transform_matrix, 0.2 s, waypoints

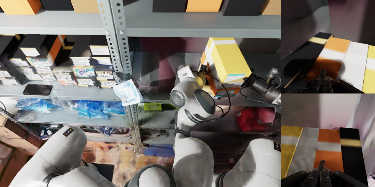R 547 -399 110, 67 74 -5, 3 -9 -100, 0. L 529 -258 108, 76 -50 -41, 42 -9 90, 0. Camera -93 11 806, 55 7 -83, 9 -100 -3
right matrix: 0.742 0.028 0.669 0.547 -0.665 -0.090 0.741 -0.399 0.081 -0.996 -0.048 0.110; gripper: 0.000
left matrix: 0.488 0.422 0.764 0.529 0.861 -0.087 -0.501 -0.258 -0.145 0.902 -0.406 0.108; gripper: 0.000

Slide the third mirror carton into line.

right matrix: 0.739 0.028 0.673 0.546 -0.668 -0.096 0.738 -0.390 0.086 -0.995 -0.052 0.109
left matrix: 0.496 0.411 0.765 0.528 0.857 -0.094 -0.506 -0.267 -0.136 0.907 -0.399 0.107
